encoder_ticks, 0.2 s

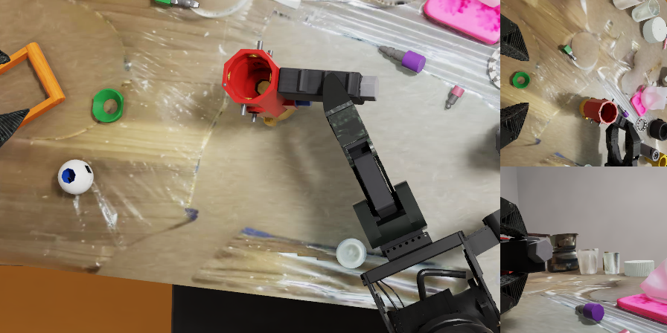R joints 6 -33 68 -84 -128 -29 52, 295 -78 84, 90 43 -1, -3 4 -100, 39. L joints -19 92 -54 -136 49 27 -12, 283 210 184, 23 -52 -83, -91 -42 1, 54. Camera 146 -210 901, 8 25 -96, 2 -97 -25
2115,1670,2819,1095,593,1715,2640,39,1829,3095,1433,499,2611,2359,1909,54

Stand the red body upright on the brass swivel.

2111,1674,2817,1096,592,1720,2647,0,1829,3095,1433,499,2611,2359,1909,55
